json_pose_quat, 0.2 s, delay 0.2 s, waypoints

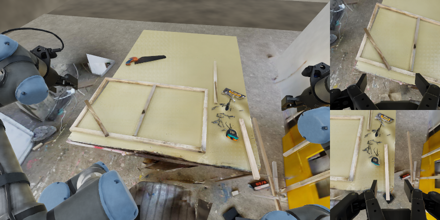R 372 -455 426, 46 1 -89, 0 -100 -2, 53. L 372 457 428, 49 0 -87, 20 -97 12, 87. Camera -177 -31 935, 68 8 -72, 12 -99 0
{"right": {"position": [0.372, -0.455, 0.426], "rotation": [0.008, -0.971, 0.001, -0.237], "gripper": 0.053}, "left": {"position": [0.372, 0.457, 0.428], "rotation": [0.031, 0.960, 0.114, 0.254], "gripper": 0.087}}

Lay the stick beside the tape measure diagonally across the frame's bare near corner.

{"right": {"position": [0.402, -0.451, 0.386], "rotation": [0.008, -0.972, 0.001, -0.237], "gripper": 0.052}, "left": {"rotation": [0.032, 0.960, 0.114, 0.253], "gripper": 0.088}}
